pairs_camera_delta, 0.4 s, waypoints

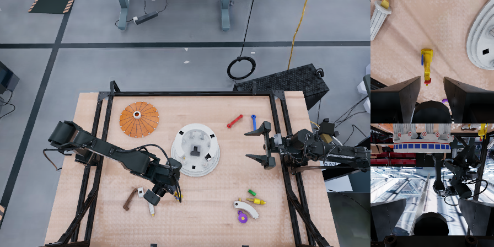R 245 83 866, -100 -3 3, -4 92 -40, 80. L -59 254 898, 36 53 77, 55 -78 28, 34. Camera 1040, -2 -41 -91

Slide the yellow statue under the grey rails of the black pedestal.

L: position x=+17 y=+20 z=+1 rotation rx=+2.5 ry=-5.7 rz=+7.2 grip=-1
